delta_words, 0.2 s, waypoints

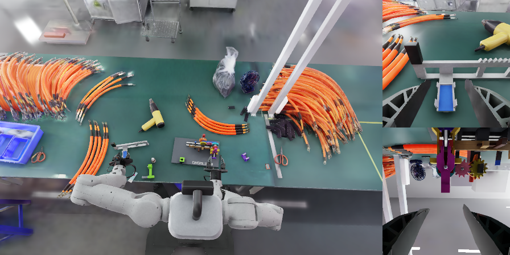R 179 1234 472, 8 -2 100, -100 -1 8, 58. L -458 1320 522, -15 50 86, 99 0 17, 58. Camera 1395, 1 88 48, 100 -1 0

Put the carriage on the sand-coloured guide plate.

R right 0 tipaway 0 close 1 L left 4 down 3 away 7 tipaway 0 open 1
